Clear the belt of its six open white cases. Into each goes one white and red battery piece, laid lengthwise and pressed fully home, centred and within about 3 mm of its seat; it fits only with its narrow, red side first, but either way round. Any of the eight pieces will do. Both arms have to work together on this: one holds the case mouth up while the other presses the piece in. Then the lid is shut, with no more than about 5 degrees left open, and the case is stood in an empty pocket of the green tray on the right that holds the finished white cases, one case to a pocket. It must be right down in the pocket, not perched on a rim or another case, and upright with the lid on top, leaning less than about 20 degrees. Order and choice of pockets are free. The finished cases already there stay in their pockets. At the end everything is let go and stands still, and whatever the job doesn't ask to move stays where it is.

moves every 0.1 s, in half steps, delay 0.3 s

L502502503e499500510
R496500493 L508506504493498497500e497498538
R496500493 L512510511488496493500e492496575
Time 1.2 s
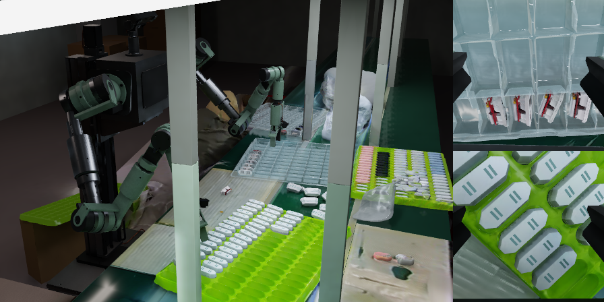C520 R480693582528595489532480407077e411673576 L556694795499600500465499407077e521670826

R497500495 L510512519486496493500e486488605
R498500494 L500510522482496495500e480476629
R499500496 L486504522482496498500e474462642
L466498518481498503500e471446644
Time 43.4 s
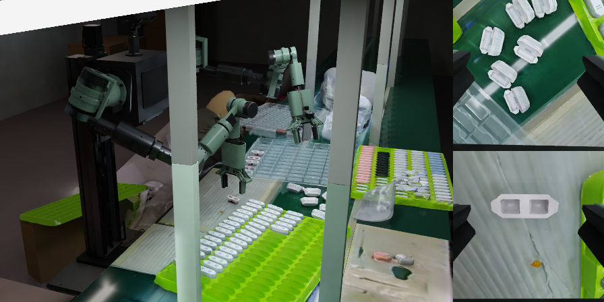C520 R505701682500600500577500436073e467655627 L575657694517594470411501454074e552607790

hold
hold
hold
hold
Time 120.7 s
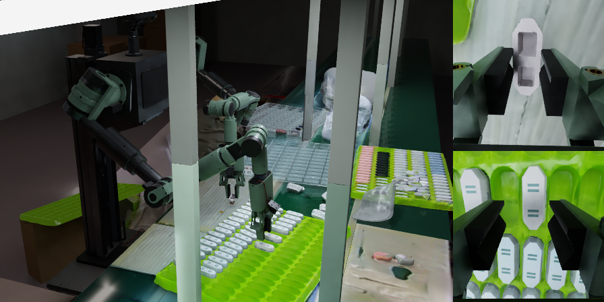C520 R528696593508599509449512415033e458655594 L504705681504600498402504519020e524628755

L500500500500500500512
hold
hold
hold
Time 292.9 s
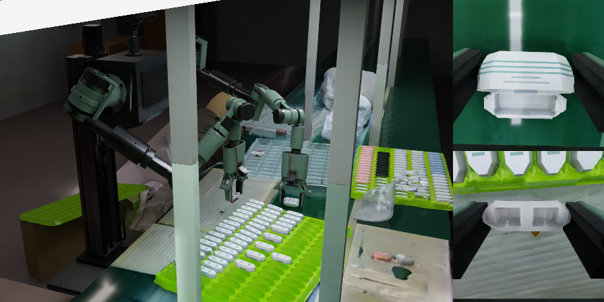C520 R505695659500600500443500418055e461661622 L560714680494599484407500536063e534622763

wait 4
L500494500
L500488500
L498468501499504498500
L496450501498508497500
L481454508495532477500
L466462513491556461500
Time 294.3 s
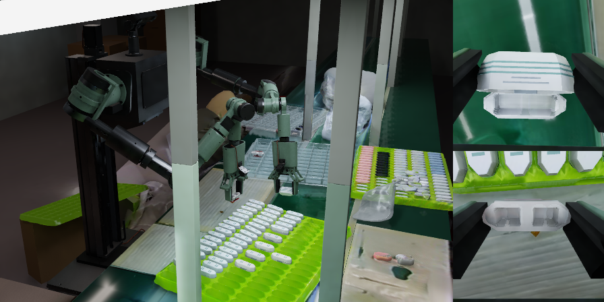C520 R505695659500600500443500418055e461661622 L554702682513597478430525567063e543620777

R502500499 L451498516512572435500
R502498499 L446500516519572430500
R500498500 L442506517525568429500
L440512518528564426500
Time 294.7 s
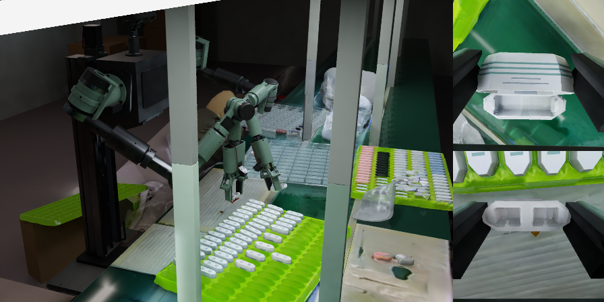C520 R505695659500600500443500418055e461661622 L543701686539586466493539592062e545621780

R502500503 L447522514523550441500e454530442
R506500508502500499500 L453532509519536456500e455538453
R524500539 L473536506511518476500
R542500568 L489536502504506492500
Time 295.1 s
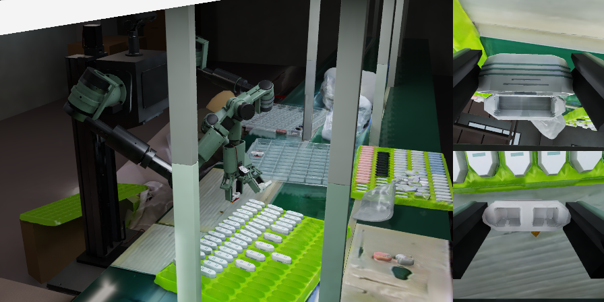C520 R505695659500600500443500418055e461660624 L530703689560567457550510586062e539623771

R563498599 L498526501
R576498622 L498518501
R566502610 L500508500
R553508587
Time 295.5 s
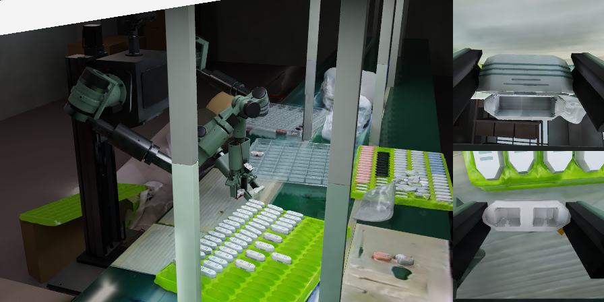C520 R514695673500600500442500418055e465655632 L527710691564562455558499582062e534628766

R530510549
R508512516
R502506503
hold
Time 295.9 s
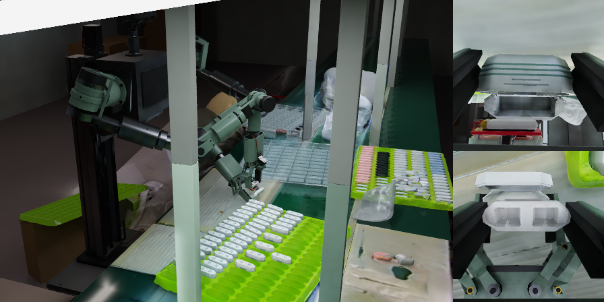C520 R525697690500600500443501418055e471646646 L527711690564562455558500582062e533629766

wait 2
R502508499492500488490
R504514495487500477490
R501520497491500487490
R499524498
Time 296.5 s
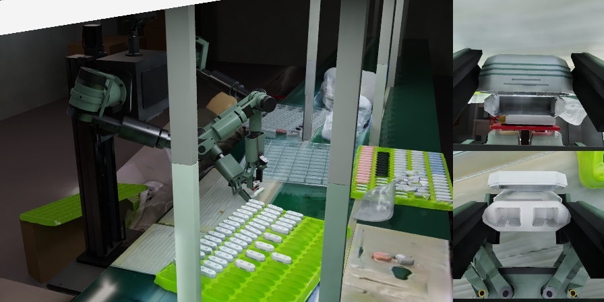C520 R526698691504600498442501418055e470646647 L527711690564562455558500582062e533629766

R500520500
R501516502
R500510500499500498514
R498504501500500500513
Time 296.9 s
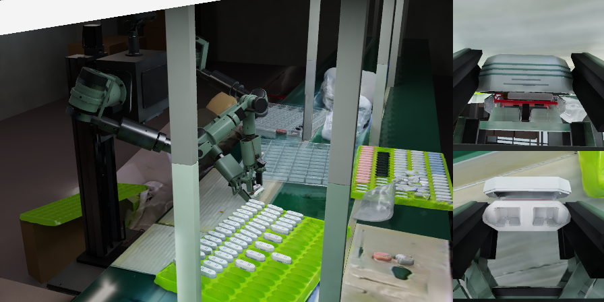C520 R526702691511599494442501418055e467650647 L527711690564562455558500582062e533629766

R498502501500500500511
hold
hold
hold
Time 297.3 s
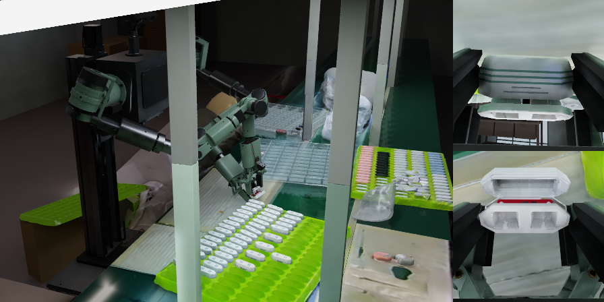C520 R526704691511599493442501418065e467651647 L527711690564562455558500582062e533629766

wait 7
R500498500
R498498501
R498498501500500500495
R500498500500500500495
R501500502500500500495
R500500500500500500491
R500500500500500500491
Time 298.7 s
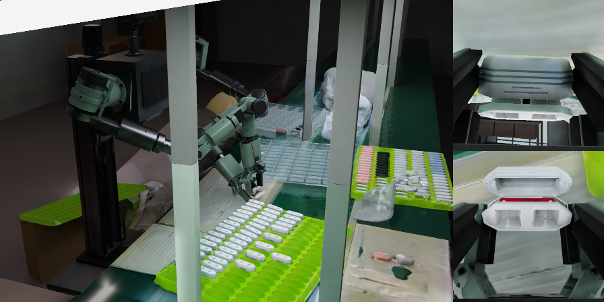C520 R526703691511599494442501418064e467651647 L527711690564562455558500582062e533629766

R500500500500500500491
R500500500500500500491
R500500500500500500495
R500500500500500500495
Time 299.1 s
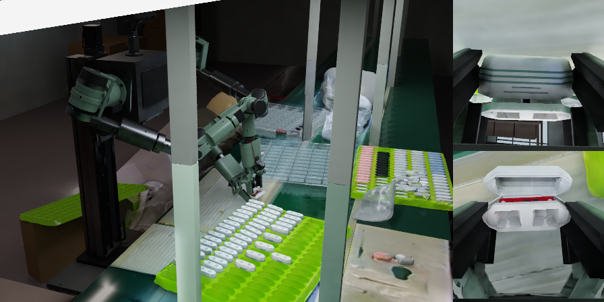C520 R526703691511599494442501418054e467651647 L527711690564562455558500582062e533629766

R500500500500500500495
R500492500500500500506
R500486500
R498484501506500506500
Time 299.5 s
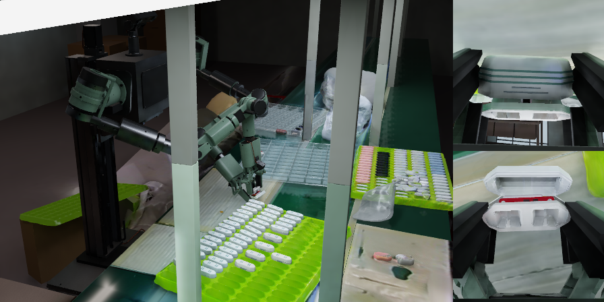C520 R526703691511599493442501418054e467650647 L527711690564562455558500582062e533629766

R495482503512502514500
R493482504517504525500
R490482507521504532500
R492484506520504527500
R494488506518504524500
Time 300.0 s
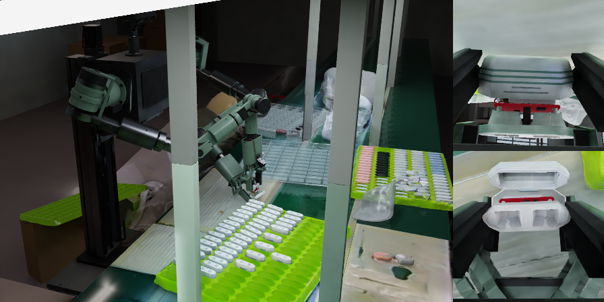C520 R525700692500600501441501419054e470646647 L527711690564562455558500582062e533629766

R498494504509504513500
hold
hold
hold
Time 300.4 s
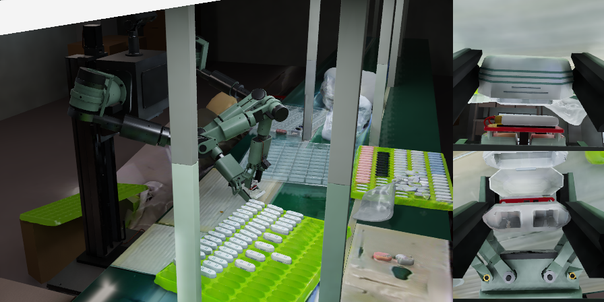C520 R523697693484598513439500421054e473640647 L527711690564562455558500582062e533629766

hold
L500502500500500500509
hold
L497502502
L495502503
L493502504
